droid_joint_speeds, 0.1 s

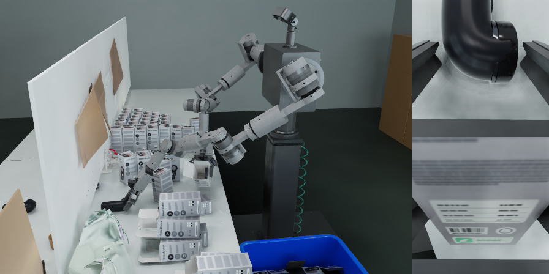R joints 152 -99 -134 -61 43 97 -11, 345 23 89, 3 13 -99, 98 -21 0, 69. L joints 32 94 -17 -29 -30 44 -72, 708 153 26, 55 -5 -83, 1 -100 7, 69. Camera 502 1778 935, -9 -94 -34, -100 10 0

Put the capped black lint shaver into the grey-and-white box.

[0.00, 0.00, 0.00, 0.00, 0.00, 0.00, 0.00, 0.12, 0.00, -0.02, 0.00, 0.00, 0.00, 0.00, 0.00, 0.23]
